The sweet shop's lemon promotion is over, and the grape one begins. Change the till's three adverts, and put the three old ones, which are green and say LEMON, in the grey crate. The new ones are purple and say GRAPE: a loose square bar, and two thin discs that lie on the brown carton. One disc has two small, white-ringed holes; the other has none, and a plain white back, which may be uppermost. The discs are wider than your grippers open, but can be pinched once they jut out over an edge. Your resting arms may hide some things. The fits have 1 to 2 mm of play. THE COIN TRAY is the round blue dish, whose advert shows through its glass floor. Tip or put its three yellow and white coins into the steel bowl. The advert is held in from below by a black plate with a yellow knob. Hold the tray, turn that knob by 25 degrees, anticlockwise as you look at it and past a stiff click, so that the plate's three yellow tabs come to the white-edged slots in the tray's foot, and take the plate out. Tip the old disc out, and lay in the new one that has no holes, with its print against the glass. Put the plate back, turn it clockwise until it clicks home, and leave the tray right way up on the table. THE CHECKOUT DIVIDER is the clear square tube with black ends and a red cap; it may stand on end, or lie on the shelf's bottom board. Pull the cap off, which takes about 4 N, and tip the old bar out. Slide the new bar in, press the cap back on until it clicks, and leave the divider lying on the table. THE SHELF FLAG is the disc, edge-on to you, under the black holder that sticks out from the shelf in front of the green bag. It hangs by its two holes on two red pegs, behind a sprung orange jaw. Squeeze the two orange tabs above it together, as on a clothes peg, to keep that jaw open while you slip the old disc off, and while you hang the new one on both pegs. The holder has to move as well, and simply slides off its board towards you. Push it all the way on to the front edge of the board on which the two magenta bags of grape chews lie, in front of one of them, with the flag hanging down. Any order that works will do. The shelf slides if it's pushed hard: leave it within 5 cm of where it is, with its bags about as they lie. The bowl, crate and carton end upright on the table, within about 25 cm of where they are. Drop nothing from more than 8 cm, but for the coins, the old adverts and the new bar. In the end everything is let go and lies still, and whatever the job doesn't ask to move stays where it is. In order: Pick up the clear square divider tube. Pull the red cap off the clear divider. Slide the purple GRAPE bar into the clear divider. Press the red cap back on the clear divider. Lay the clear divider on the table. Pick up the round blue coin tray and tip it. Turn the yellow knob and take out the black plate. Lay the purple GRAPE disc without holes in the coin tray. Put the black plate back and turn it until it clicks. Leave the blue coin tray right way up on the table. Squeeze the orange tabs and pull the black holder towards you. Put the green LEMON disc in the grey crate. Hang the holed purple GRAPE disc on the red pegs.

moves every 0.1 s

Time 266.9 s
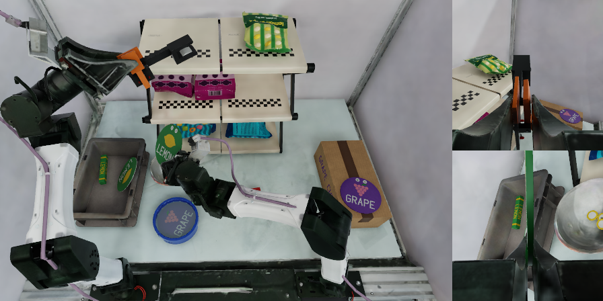C556 R453673356445522581568568528002 L453583359582461542543491410017

R454530490484492506497 L488503498499508504490
R455529489484492506497 L496504502497505500490
R454529488484491506497 L496501507498502498490
R454530488484491507497 L495499513497500497490
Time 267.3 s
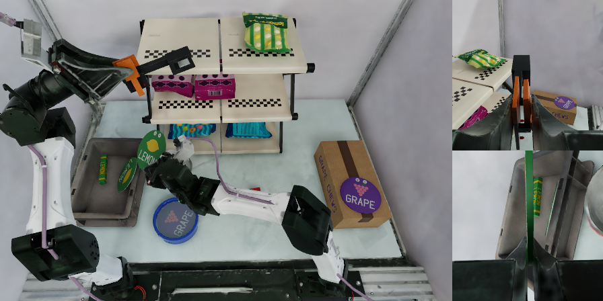C556 R438676353436527572558578522002 L452584354587466535536497407017

R455529489485491507497 L493499516496499496490
R454530488485490506497 L493500517495498495490
R453531486485490506497 L494501515495498496490
R455528486486490506497 L495499510497498496490
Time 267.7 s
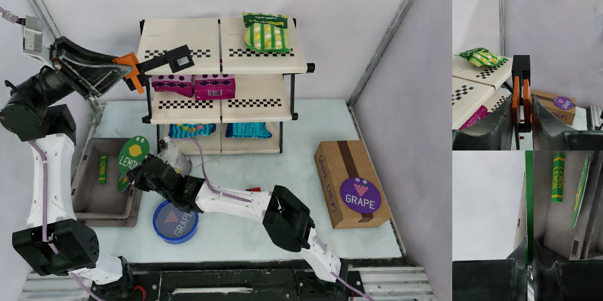C556 R424679350428529563549586516002 L451585357587466535535494407017

R455530483486489506497 L496497506499498497490
R457531481487488505497 L497496504500498497490
R459531482488488505497 L497496502
R471529485490491502498 L499497501
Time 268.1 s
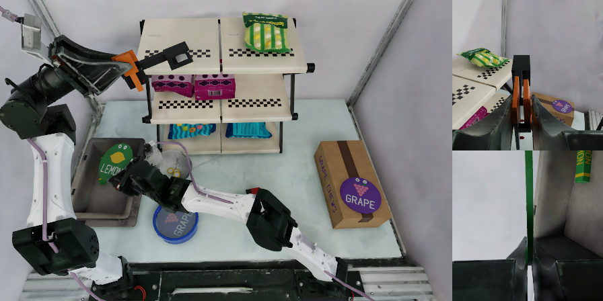C556 R411682346420528553539591511003 L450584358586464537536490407017

R476528486491492501497
R480525487492492501497
R480522488493493501497
R482524489494493500497 L501500498
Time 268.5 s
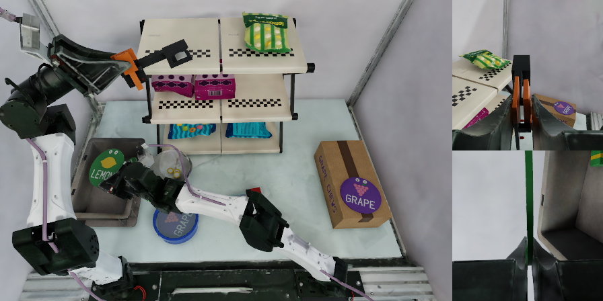C556 R406683343416528546535593508003 L450584359585464538537491408017

R484527490495494499497 L501500498
R487527491495495499497 L501500498
R488527492496496498497 L501500498
R489525492496496498497 L501500498
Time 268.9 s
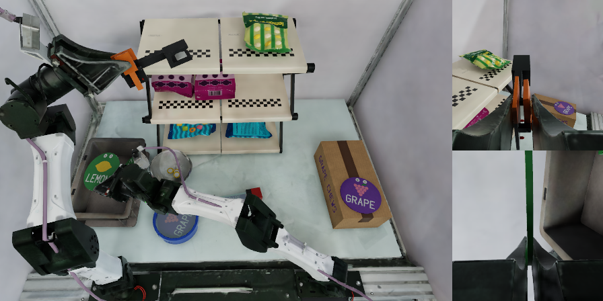C556 R402685341414528542533594506003 L450584359585464538537491408017

R489523493496496499497 L501500498
R490523493497496498497 L501500498
R493524495497497498497 L501500498
R495524496498498497497 L501500498
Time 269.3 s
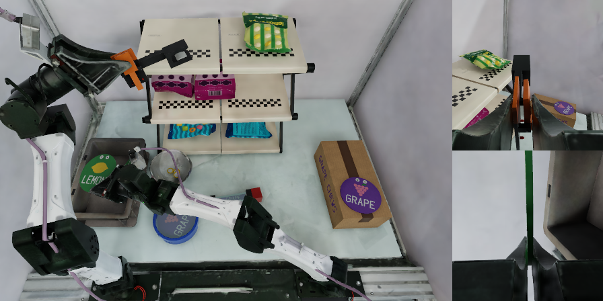C556 R400685340412527540531595505002 L450584359585464538537491408017

R497524497498498497540
R498523498499498497540
R498522498499498497540
R498523498499499497510
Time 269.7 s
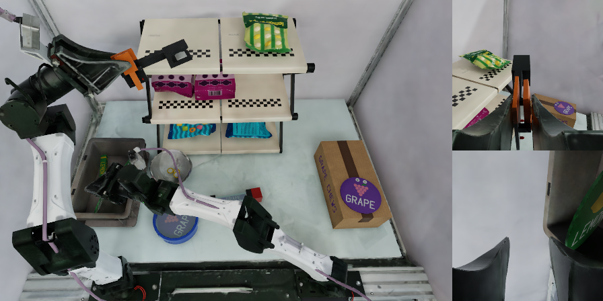C556 R400686339412527539531595504046 L450584359585464538537491408017

R498522499499499497506
R498519499
R499512499
R500503500
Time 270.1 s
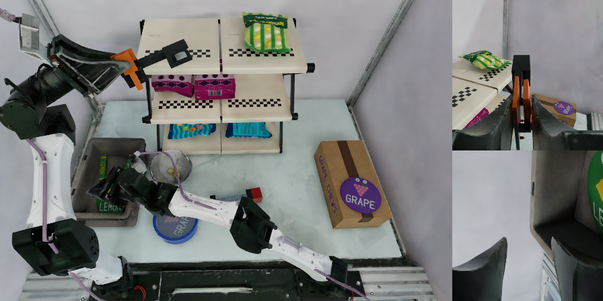C556 R399692339413531538534594503049 L450584358585464537537492407017

R500496500
R500495500
R500495500
R500495500
R500495500
R500496500
R500496500
R500496500
R500496500
R500497500
R500497500
R500497500
R500497500
R500497500
R500497500
R500497500
R500497500
R500497500
R500497500
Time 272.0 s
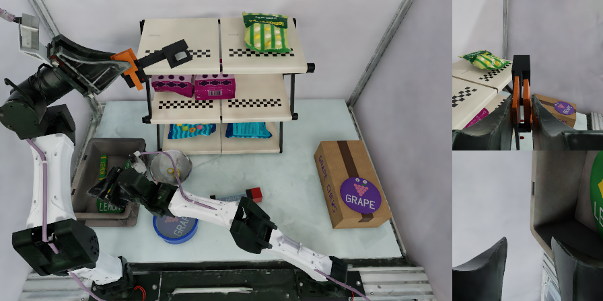C556 R399692339413530538534594503049 L450584358585464537537492407017

R515494499502498496526
R530490498504496492526
R543485497506494488518
R539477500506494491500
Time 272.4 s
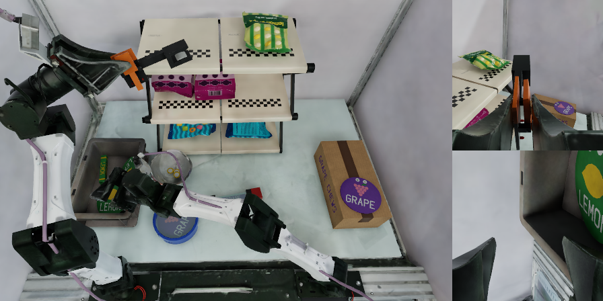C556 R406692336413536534541591507075 L450584358585464537537492407017

R540479503506494491500
R545489507506494489500
R553499506505494485500
R545499506504495487500
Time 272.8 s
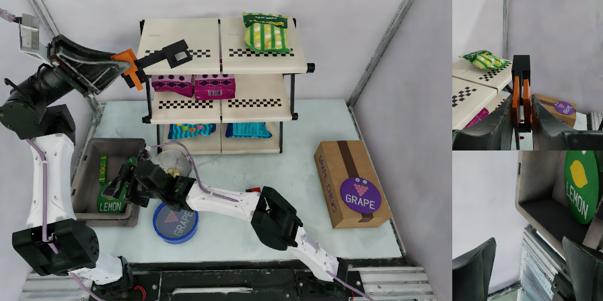C556 R417687336414541531547587514075 L450584358585464537537492407017

R545496504504494488500
R546497501504494488500
R554503499503493486500
R546503501502495488500
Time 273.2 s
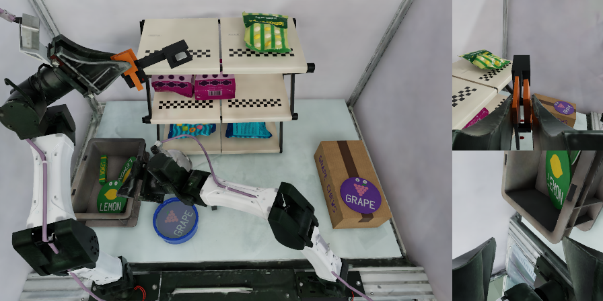C556 R427686336416547528553583519075 L450584358585464537537492407017

R547502503502495488500
R549504502502494488500
R556510499501493486500
R548509500501494487500
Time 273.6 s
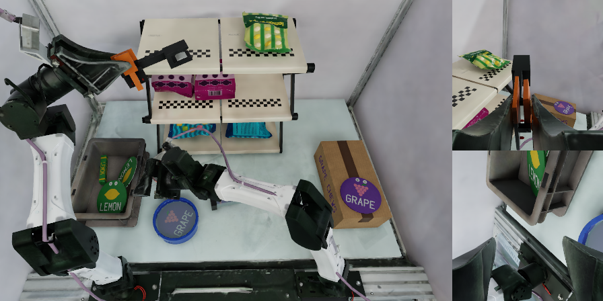C556 R441685337419554525559577524075 L450584358585464537537492407017

R548507500500495488500
R549508498500494488500
R557513495499493486500
R549511497499495488500
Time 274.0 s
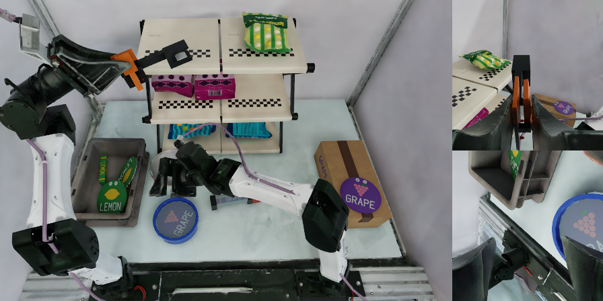C556 R453685337423560523564572528075 L450584358585464537537492407017

R549509498499495488500
R550511495498494488500
R557514494497493486500
R550514495497495488500
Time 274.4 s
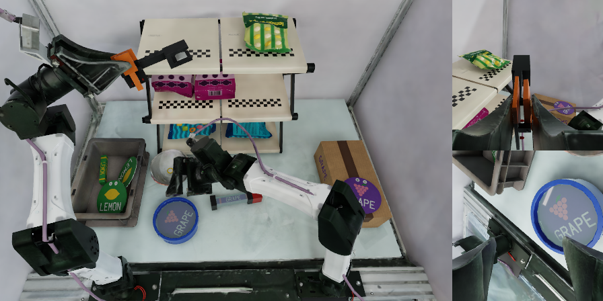C556 R465685338427565520568567532075 L450584358585464537537492407017

R551512494497494488500
R552513491497494488500
R557514490496493487500
R550513492496494489500
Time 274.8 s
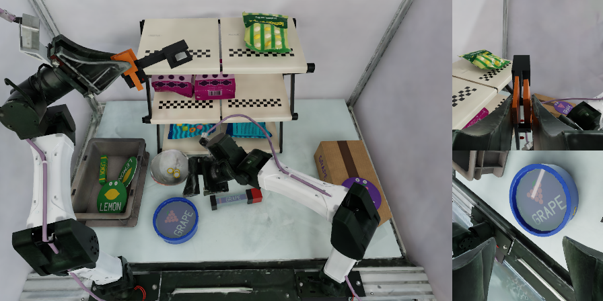C556 R478686338431570517571561535075 L450584358585464537537492407017

R550511492496494489500
R552513489495493489500
R558515487494493487500
R550513488495494489500
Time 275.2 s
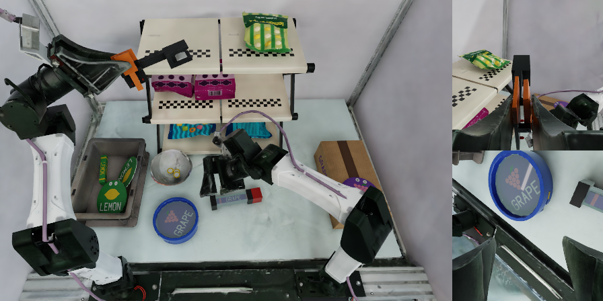C556 R488686338434574515573557538075 L450584358585464537537492407017

R550511487495494489500
R551511484494493489500
R557513484493493488500
R550512485493494490500
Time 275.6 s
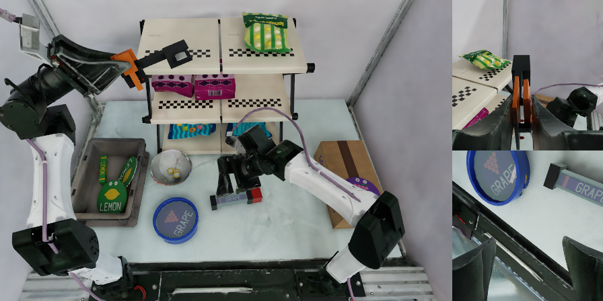C556 R502686339440579513576551541075 L450584358585464537537492407017

R551511484493494490500
R551511481493492490500
R556511480493492490500
R549510482493494491500
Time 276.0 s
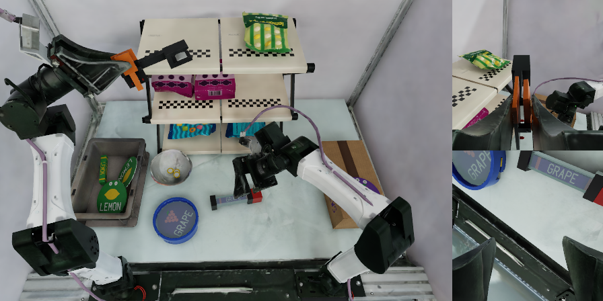C556 R513687338444582511577547544075 L450584358585464537537492407017

R548509480493493491500
R549508479493492491500
R554509478492492491500
R548508479492494492500
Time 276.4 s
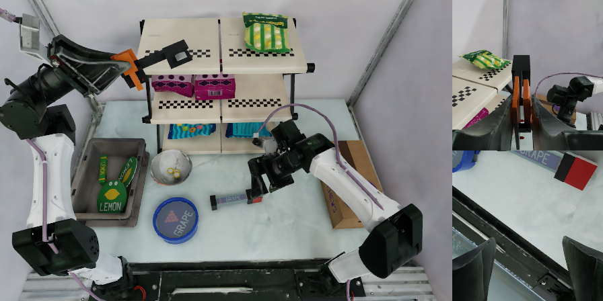C556 R528687339450586510578540548075 L450584358585464537537492407017

R547508478492493492500
R547508477492492492500
R552508477492492492500
R545507478492493493500
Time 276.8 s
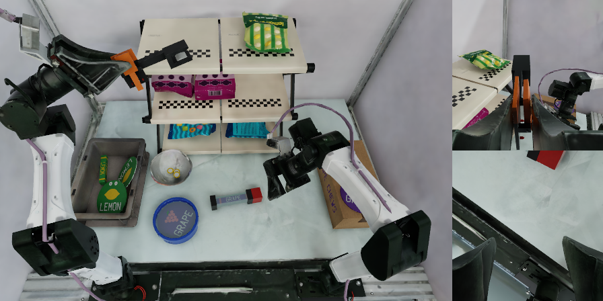C556 R540688338454588509578536551075 L450584358585464537537492407017

R545506477492493493500
R546507476492492492500
R552507477493492491500
R546506478493494492500
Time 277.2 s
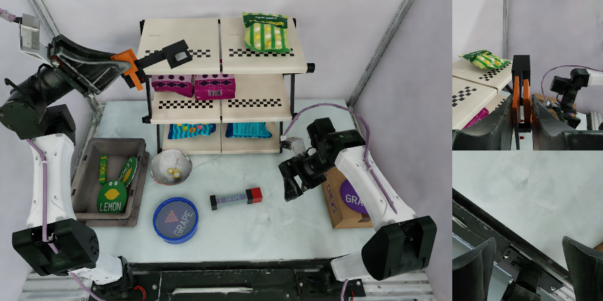C556 R553688338458591508578531555075 L450584358585464537537492407017

R545506478493493492500
R545506478492492491500
R551506479492491491500
R543505480492493492500
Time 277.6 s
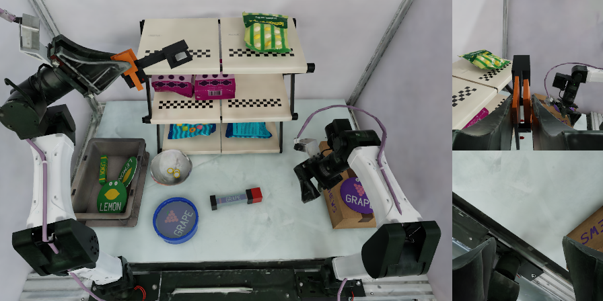C556 R566689338465593508577524558075 L450584358585464537537492407017

R543504481492492492500
R542503482492492492500
R548503483492492491500
R541503484492494493500
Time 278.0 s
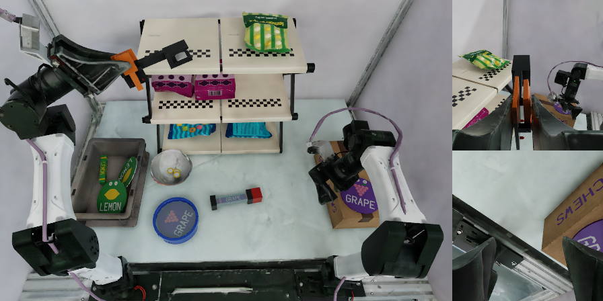C556 R579689337472596508576517562075 L450584358585464537537492407017

R541504485492493493500
R541505484491492493500
R547505485491493492500
R540504485491494493500
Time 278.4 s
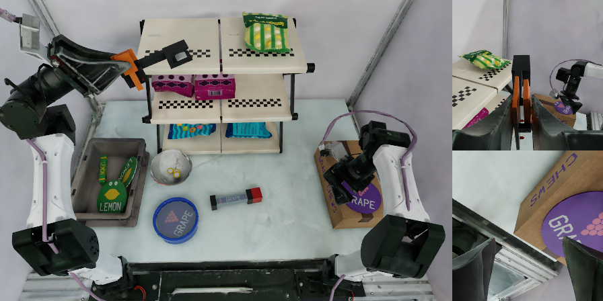C556 R591690337480598509575509565075 L450584358585464537537492407017

R539504484490494493500
R540504484490493493500
R544505485490494493500
R539505484490495495500
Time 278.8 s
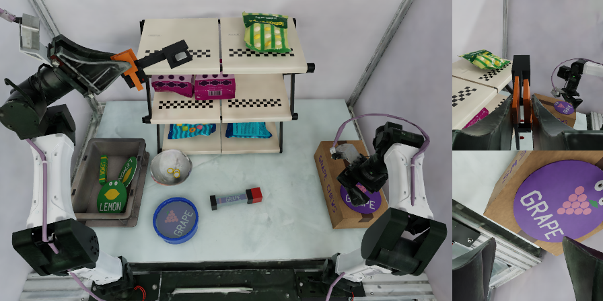C556 R604691337488599507573504568075 L450584358585464537537492407017

R534505485491495496500
R528504487492494496500
R526504489493495497500
R523505490493496497500
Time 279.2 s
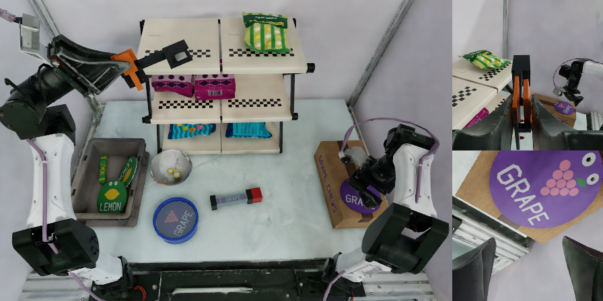C556 R612691336494600506571500571075 L450584358585464537537492407017

R520505491493497498500
R516505490493498499500
R514504490493498500500
R512504490493499500500
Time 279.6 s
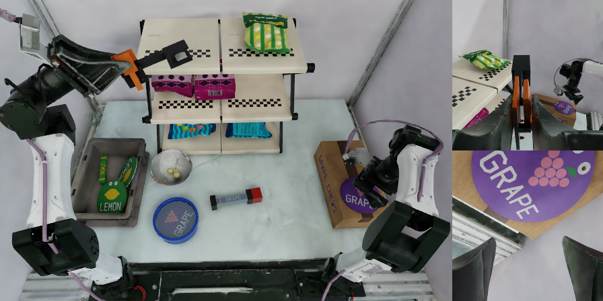C556 R616691336497600506569498572075 L450584358585464537537492407017

R512504491493499501500
R511505490493499501500
R509505490493500501500
R506505490493500502500
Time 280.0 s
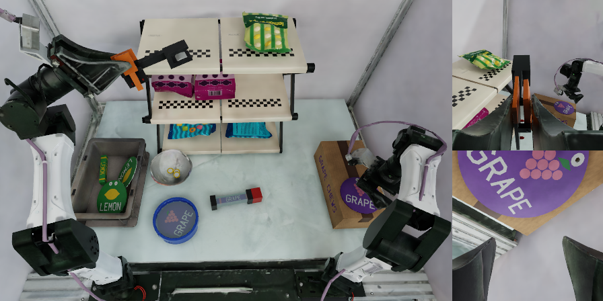C556 R619691336499600506568496573075 L450584358585464537537492407017

R503505490493500502500
R502505490493500503500
R502505490493501503500
R501505490492501503500
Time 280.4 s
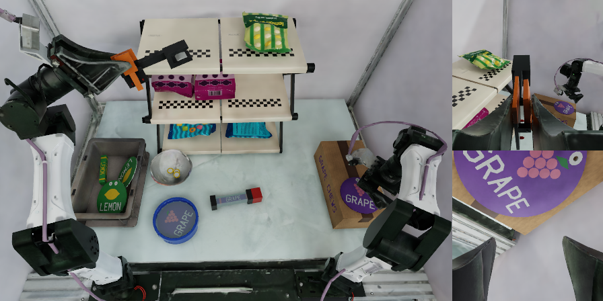C556 R620692336499600506568496573075 L450584358585464537537492407017

R500504490493501503500
R498502491494500502500
R497500492496500502500
R497499494
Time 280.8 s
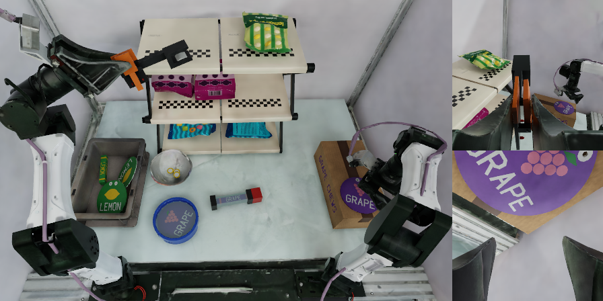C556 R621693334498600501568501573075 L450584358585464537537492407017

R498499497
hold
hold
hold
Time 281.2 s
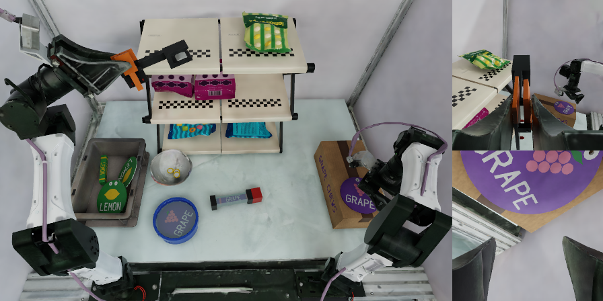C556 R620693334497600500568502573075 L450584358585464537537492407017

hold
R504511499501500499478
R507521497501500499478
R508530495500500499485
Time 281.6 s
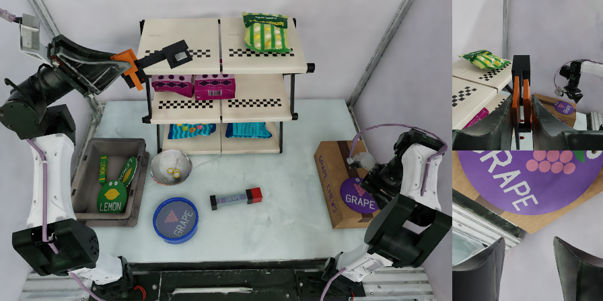C556 R621695332497600499569503573053 L450584358585464537537492407017

R509534495
R507529500
R506524503502499498500
R504517504502499498500
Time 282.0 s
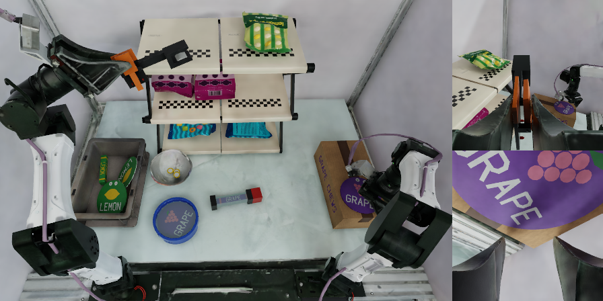C556 R622702331497600498568503573053 L450584358585464537537492407017

R503512503
R501509501
R500509500
R494509504
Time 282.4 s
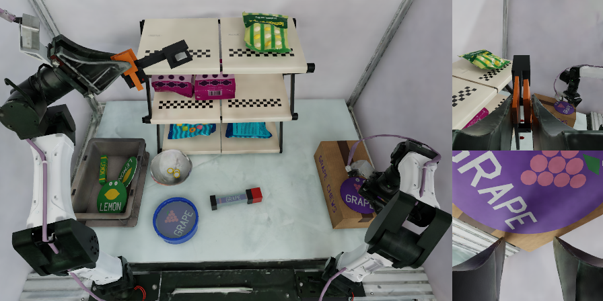C556 R623703332498600499568502573053 L450584358585464537537492407017

R489507510500499500500
R485504516500498500500
R482504519500497500500
R480504521
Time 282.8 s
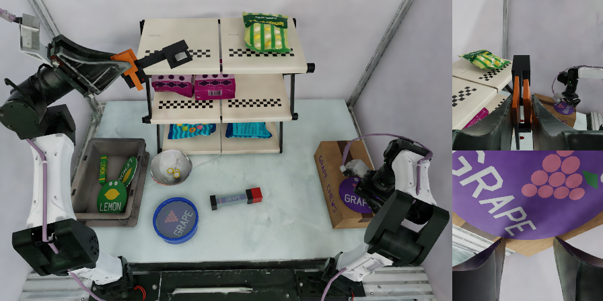C556 R621704334500600498566501575053 L450584358585464537537492407017

R479504523501498502500
R477503525502498503500
R475503527503498504500
R473503527503498505500
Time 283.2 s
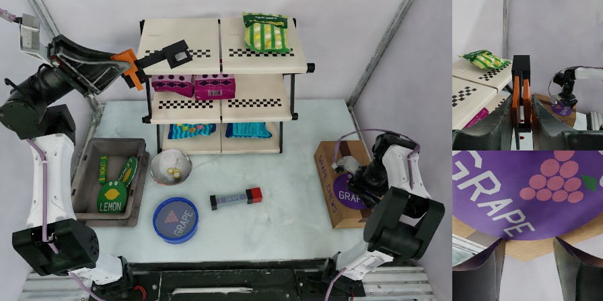C556 R617704339504600496562501578053 L450584358585464537537492407017

R472503527503498505500
R472503527503499505500
R472503526503499506500
R477503521503500506500
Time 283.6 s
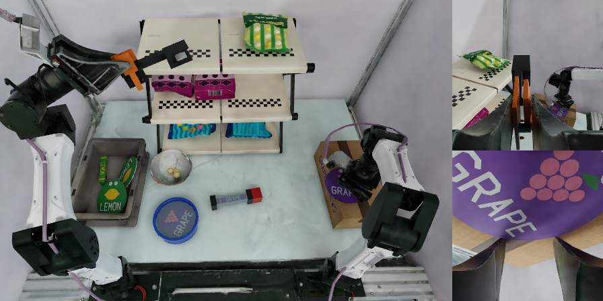C556 R612704344504600496560500580053 L450584358585464537537492407017

R482503515503501506500
R487492510503502506500
R489482508503501505500
R484473508504502503478
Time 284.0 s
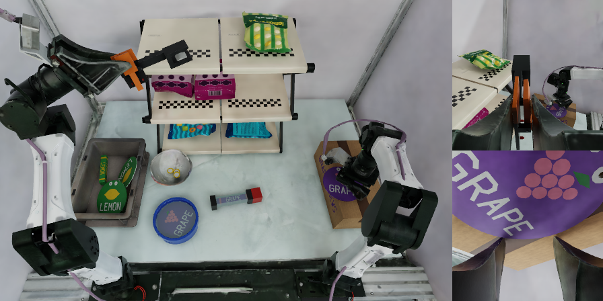C556 R610702347502600499560499580050 L450584358585464537537492407017

R480468506505503499478
R466472505507505494484
R458473506510507489500
R463474506511508488500
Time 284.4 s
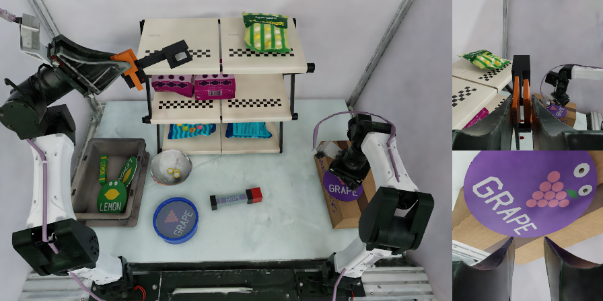C556 R600696350507600504559493581031 L450584358585464537537492407017

R464480504513510485500
R467487504514513483500
R476492504512512485500
R472492508515512484500
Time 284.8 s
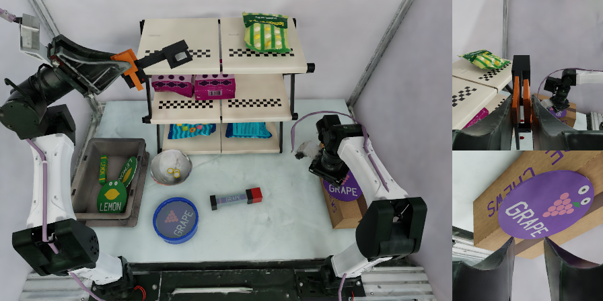C556 R589694350521597511559478578031 L450584358585464537537492407017

R474493509518513483500
R472497507521514480500
R469499507522513479500
R476500506523514478500
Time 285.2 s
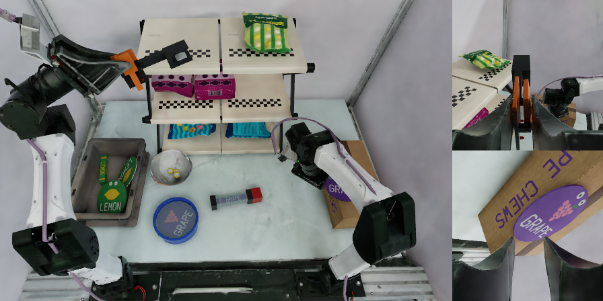C556 R578694351538590523557458571031 L450584358585464537537492407017

R483501506524515478500
R489505505523515477500
R493505503524514477500
R497503504525513477500
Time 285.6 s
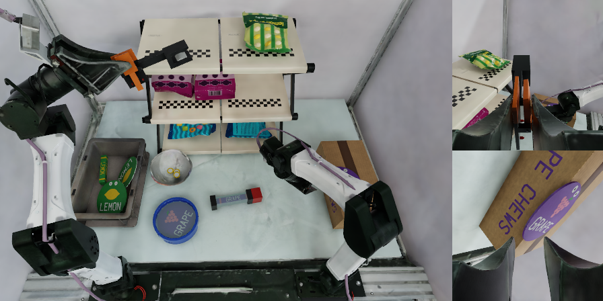C556 R573697351557576532551437558031 L450584358585464537537492407017

R499501504526511478500
R502499505527510478500
R505498505527509478500
R508498506526507478500
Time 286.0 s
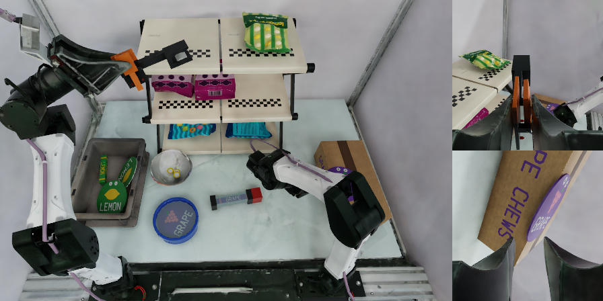C556 R573700352573557539542419540031 L450584358585464537537492407017

R508498507525506479500
R508495505520503482500
R507494505518502483500
R506493504516500485500
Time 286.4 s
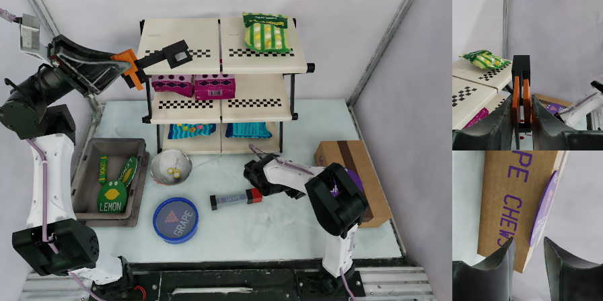C556 R575703353582539542532408525031 L450584358585464537537492407017

R506494504515500485500
R505495505514499485500
R503492505512498488500
R501490505509497492500
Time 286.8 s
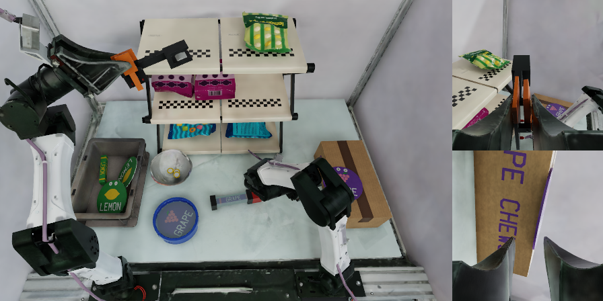C556 R577705353586527543522404517031 L450584358585464537537492407017

R499487505508497495500
R498486505506497497500
R498487505505497497500
R498488505505497497500
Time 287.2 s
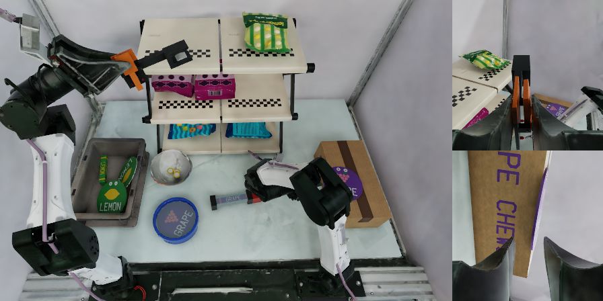C556 R577704353587525544520403514031 L450584358585464537537492407017

R497489505504497497500
R497492504503498498500
R497495503
R498498501
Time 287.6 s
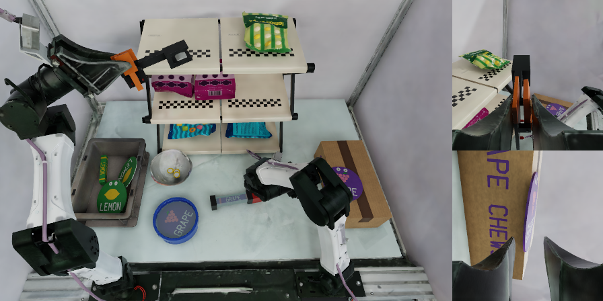C556 R577701355586521547518402511031 L450584358585464537537492407017

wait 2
R500502499
R500502500
R500502500
R500502500
R500502499
R500502499
R500502500
R510504500
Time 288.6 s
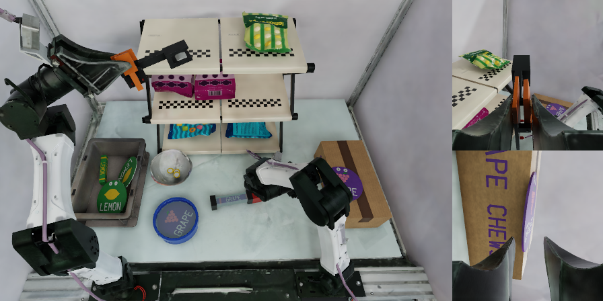C556 R576701355586520547517402511031 L450584358585464537537492407017

R518505500
R520505499
R522500502
R518496507504500502500
